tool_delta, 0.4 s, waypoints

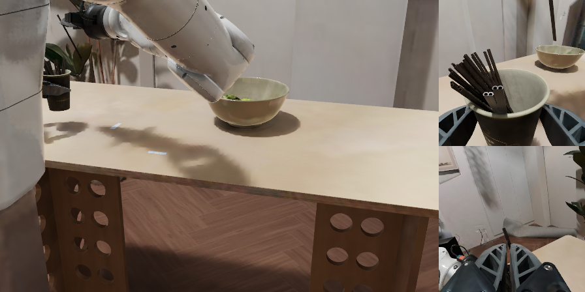R -361 185 1201, -81 10 58, 59 23 78, 4. L -398 346 1213, 79 26 56, 58 0 -81, 63. Camera 450, 0 38 92, 100 0 0

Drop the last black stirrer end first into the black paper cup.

R502478542496526513496 L500500500500500500494
